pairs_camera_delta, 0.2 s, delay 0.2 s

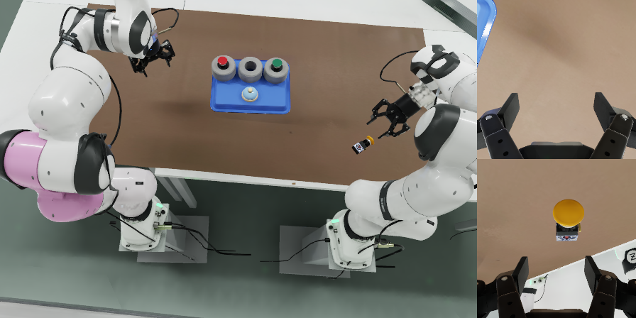R 507 -108 1142, -60 57 56, 50 81 -30, 64. L -287 -315 1082, -1 35 94, -88 45 -17, 84. Camera 1117, 1 -35 -94

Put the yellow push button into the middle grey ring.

R: position x=+12 y=+14 z=+11 rotation rx=+0.4 ry=+0.5 rz=-1.8 grip=-1 | L: position x=+0 y=+0 z=+0 grip=+1
